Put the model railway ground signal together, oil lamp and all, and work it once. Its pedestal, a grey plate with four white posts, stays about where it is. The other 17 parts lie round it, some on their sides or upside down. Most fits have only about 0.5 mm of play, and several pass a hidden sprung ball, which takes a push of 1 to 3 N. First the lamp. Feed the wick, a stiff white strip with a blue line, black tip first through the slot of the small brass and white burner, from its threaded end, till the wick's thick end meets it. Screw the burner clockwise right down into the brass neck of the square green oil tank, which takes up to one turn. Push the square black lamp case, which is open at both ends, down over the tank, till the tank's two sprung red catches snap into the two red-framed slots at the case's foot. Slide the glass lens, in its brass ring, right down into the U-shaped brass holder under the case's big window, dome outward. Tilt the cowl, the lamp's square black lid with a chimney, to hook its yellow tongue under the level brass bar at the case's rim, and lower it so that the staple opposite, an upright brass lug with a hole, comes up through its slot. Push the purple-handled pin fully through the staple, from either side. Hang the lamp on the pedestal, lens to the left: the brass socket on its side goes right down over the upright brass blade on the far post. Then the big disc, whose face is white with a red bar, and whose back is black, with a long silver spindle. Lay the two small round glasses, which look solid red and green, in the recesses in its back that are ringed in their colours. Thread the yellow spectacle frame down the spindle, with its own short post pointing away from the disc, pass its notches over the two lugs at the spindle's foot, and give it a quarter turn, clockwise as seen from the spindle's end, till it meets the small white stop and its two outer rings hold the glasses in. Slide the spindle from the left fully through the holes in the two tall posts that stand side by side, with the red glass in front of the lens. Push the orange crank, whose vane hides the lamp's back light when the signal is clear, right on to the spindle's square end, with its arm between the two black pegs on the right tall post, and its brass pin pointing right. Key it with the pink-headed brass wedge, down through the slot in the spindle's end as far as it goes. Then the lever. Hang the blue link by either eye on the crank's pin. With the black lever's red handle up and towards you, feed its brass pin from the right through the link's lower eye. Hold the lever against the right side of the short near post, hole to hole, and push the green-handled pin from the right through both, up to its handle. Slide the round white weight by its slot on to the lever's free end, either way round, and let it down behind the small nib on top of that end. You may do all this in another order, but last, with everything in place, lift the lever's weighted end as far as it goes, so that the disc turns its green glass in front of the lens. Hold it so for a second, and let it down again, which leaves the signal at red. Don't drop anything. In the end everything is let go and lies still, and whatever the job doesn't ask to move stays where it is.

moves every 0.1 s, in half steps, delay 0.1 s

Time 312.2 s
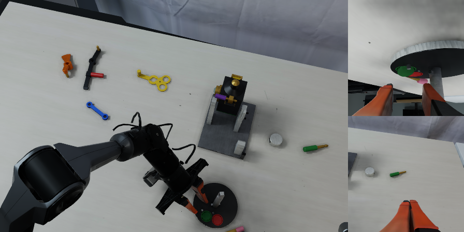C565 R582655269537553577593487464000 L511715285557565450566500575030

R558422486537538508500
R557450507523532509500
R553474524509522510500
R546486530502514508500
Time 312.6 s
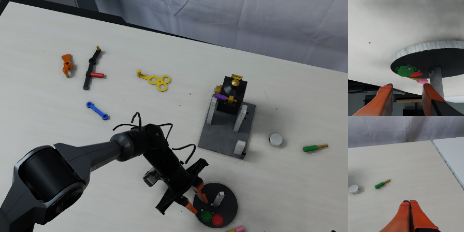C565 R592654268547554570584498445000 L511715285557565450566500575030

R536488530501508506500
R528484530502504501500
R525482527501502498500
R523478525503502495500
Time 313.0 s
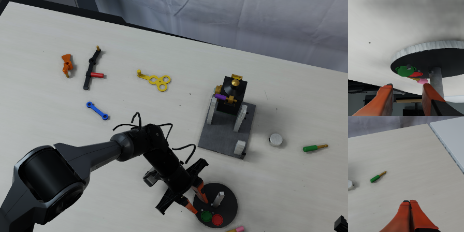C565 R594659271545562565582500443000 L511715285557565450566500575030

R522472522507502494500
R521470520507502494500
R521468520506500492500
R519468520507500494500
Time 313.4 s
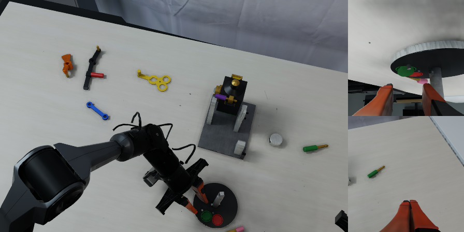C565 R596661272544565562582499443000 L511715285557565450566500575030

R519470520507500494500
R517468519508500492500
R516464517510500491500
R514460515512500491500
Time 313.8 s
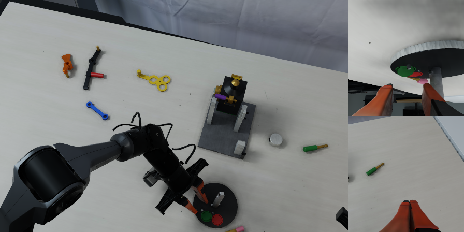C565 R596663273543567561582500443000 L511715285557565450566500575030

R513458513512500491500
R513456513514500488500
R513456513514500488500
R511464510510500491500
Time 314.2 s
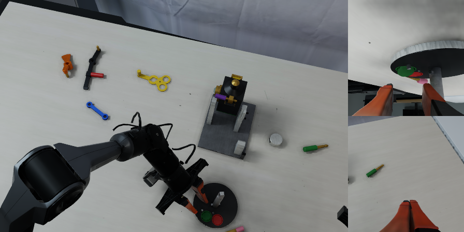C565 R598660274544564563582500443000 L511715285557565450566500575030

R507476504507500494500
R502488501
R500496502
hold
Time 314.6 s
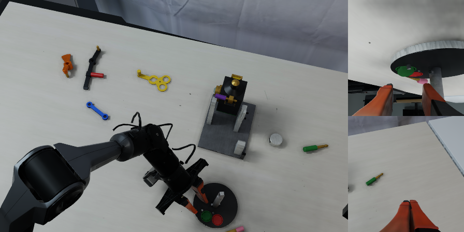C565 R598658275546562564582499443000 L511715285557565450566500575030

hold
hold
R497498495496498499530 L485480514
R494498491493494496530 L468460530
R494498491493494498520 L471462526
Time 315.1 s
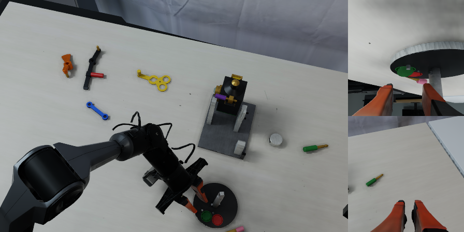C565 R598658275545562564583498444028 L509713287557565450565501576030

R491502488489490497500 L465452527
R488500486487488497500 L462444530
R484498483486486495500 L471452524
R480498484486482495500 L483466514
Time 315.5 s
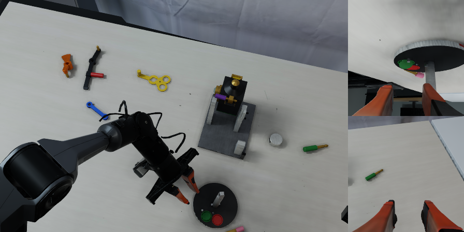C565 R597657273543565563586492450029 L504708292557565450565501576030

R470506497486476495500 L495480503
R462514511487470497500 L498484500
R447526527489464498500 L498484500
R436536540491458498500 L498488500
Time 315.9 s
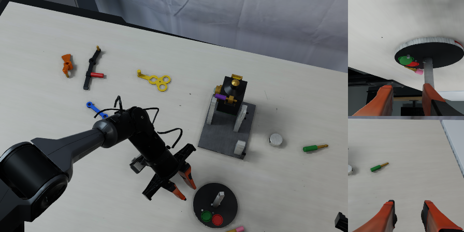C565 R593658275536566566592487462029 L504707292557565449566501575030

R450532531494468499500 L500492500
R450538531494470499500
R443544535494468501500
R444544532494470501500
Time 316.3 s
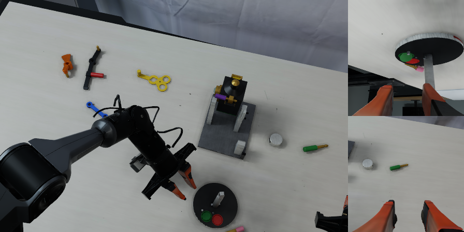C565 R583662281523567571597485483029 L504706292557565449566500575030

R440548531494470501500
R433550531496468501500
R437548528496470501500
R433550522496470501500
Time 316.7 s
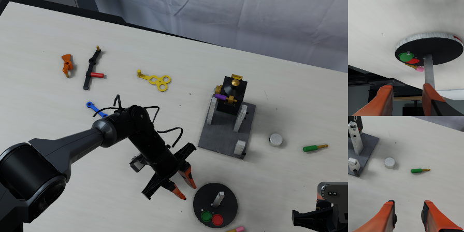C565 R574668286512568573599485498029 L504706292557565449566500575030

R429552519496468499500
R428554517494468499500
R427556512494468499500
R425558506494470499500
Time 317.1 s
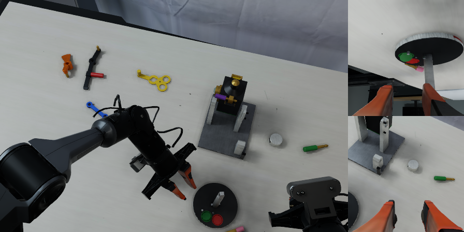C565 R561676289498569573597484518029 L504706292557565449566500575030

R422560500496470499500
R422560494495470497500
R425562489495470495500
R426564485495470495500
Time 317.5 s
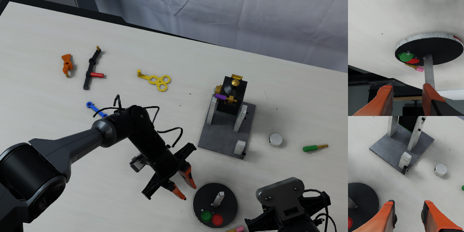C565 R549685289486570570592483535029 L504706292557565449566500575030

R452546487495480497500
R452546481495480497500
R446552474495476495500
R437562468494472493500
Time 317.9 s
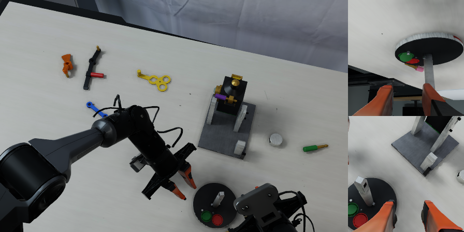C565 R540691287479571567586481547029 L504706292557565449566500575030

R457546473495480495500
R459546469496480493500
R456552461496478491500
R447564453495472489500
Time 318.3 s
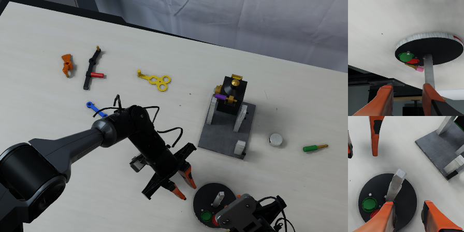C565 R532698282473572563579479558029 L504706292557565449566500575030

R464548463494480491500
R470548460496480491500
R469554450497478488500
R467564440496474484500
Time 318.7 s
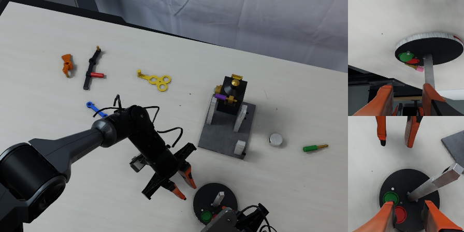C565 R526705276468574559569476568029 L504706292557565449566500575030

R476568434497478480500
R484568434499482480500
R496562439499488480500
R505542470496508493500
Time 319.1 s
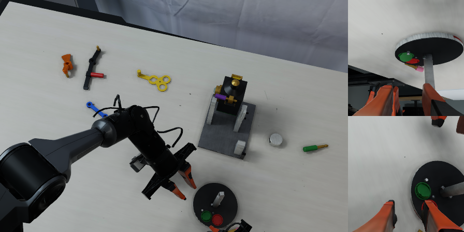C565 R522713267468577556559470575029 L504706292557565449566500575030

R509524496495526503500
R512508516491538513500
R510500524490542519500
R506494532489542521500
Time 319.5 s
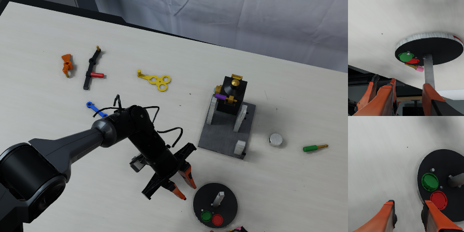C565 R522715269474577559574476563029 L504706292557565449566500575030

R506494534489542523500
R507498535489542523500
R508504535487542524500
R506512534489536521500
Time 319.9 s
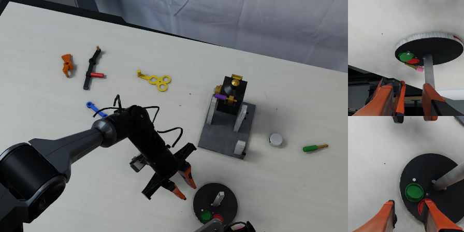C565 R523713276479575562589489544029 L504706292557565449566500575030

R505518530492528516500
R502522524493520512500
R502516516496512507500
R498514511497506505500
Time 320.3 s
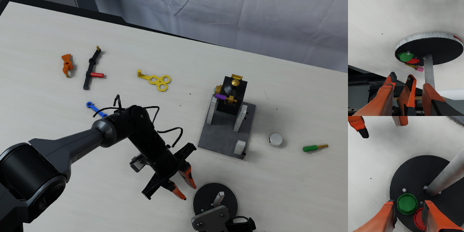C565 R522716280481576562594497533029 L504706292557565449566500575030

R498516507
R498518507
R498518507499500502500
R498518507
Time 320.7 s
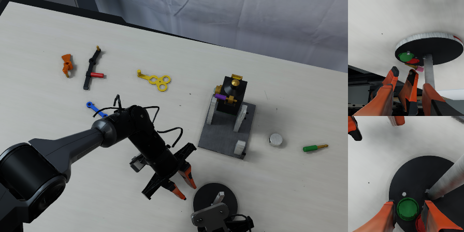C565 R522718281481576562595498533029 L504706292557565449566500575030

R497518505499500502500
R499512502
R500508502
R502504501
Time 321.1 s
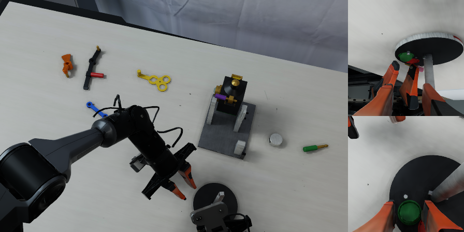C565 R521719282480576562595499532029 L504706292557565449566500575030

R502504500
R502504500
R502504500
hold
hold
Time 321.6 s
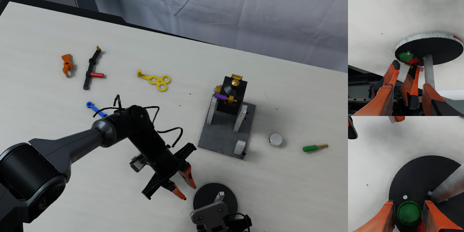C565 R521720282480576562595499532029 L504706292557565449566500575030

hold
hold
R501504498
R501508498
R501510498
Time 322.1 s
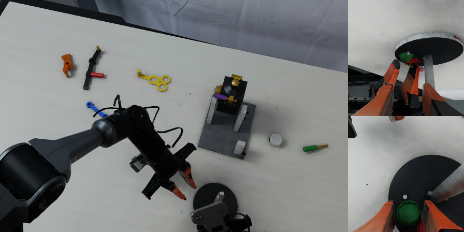C565 R521720282480576561595499533029 L504706292557565449566500575030

R503512497
R503510497
R503510495
R505510495
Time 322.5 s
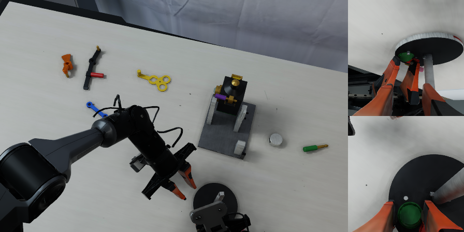C565 R521721283479576562595499532029 L504706292557565449566500575030

R505510495498500500500
R504508493
R506510492
R506510492
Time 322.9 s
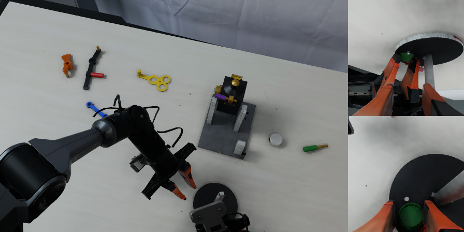C565 R520722283479576561595500533029 L504706292557565449566500575030

R508510492
R508510492
R508510492
R508510492
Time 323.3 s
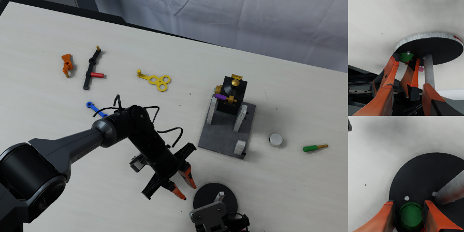C565 R521723283479576561595500532029 L504706292557565449566500575030

R506510492
R506508492
R508508492
R508508492
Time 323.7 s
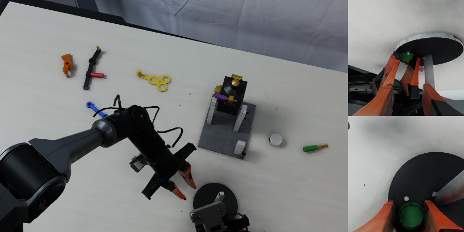C565 R521723283479576562595500532029 L504706292557565449566500575030

R508508490
R508506492
R506506492
R506506492
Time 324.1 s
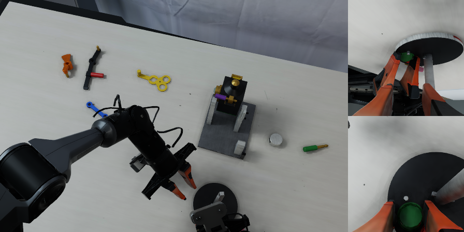C565 R521723283479575562595500533028 L504706292557565449566500575030

R504506493
R504506493
R503504495
R500500500500500500500
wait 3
R500500500500500500494
R500500500500500500494
R500500500500500500488
R500502498498500500488
R500502498498500500488
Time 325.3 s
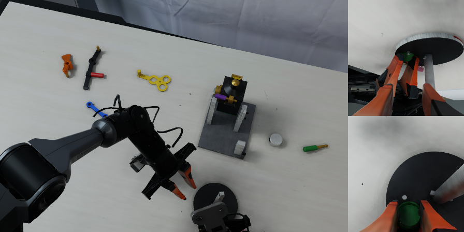C565 R522723283479575563595500532017 L504706292557565449566500575030

R497502497498498499490
R497504495498498499493
R497502497498498499495
R495502495
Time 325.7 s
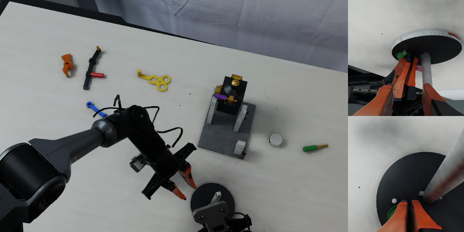C565 R522723284479574564595500531000 L504706292557565449566500575030

R495504495
R495504495
R497504495
R497504495
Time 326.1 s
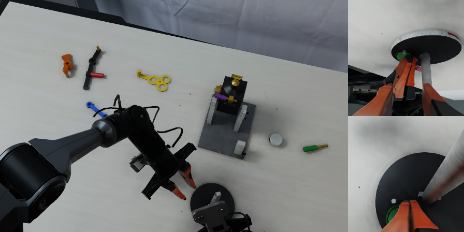C565 R522723284479575563595500531000 L504706292557565449566500575030

R497504495
R497504495
R497502495
R497504495
R497504495
R497504495
R497504495
R498494499500500500500
R500484500
R498478500
R499472504
R496476509
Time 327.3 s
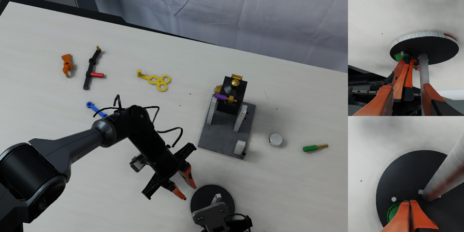C565 R523722281480577560595499532000 L504706292557565449566500575030

R496478515507502504500
R494478518509502504500
R492478518509502504500
R492478518509502504500
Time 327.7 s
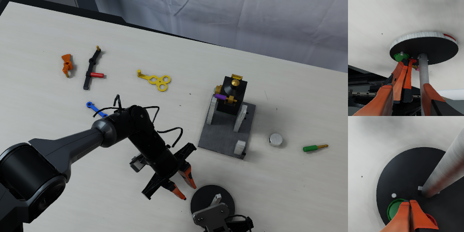C565 R523722281481578559594499533000 L504706292557565449566500575030

R493480520510502506500
R492480518510502506500
R492482518507502504500
R494484516507500504500
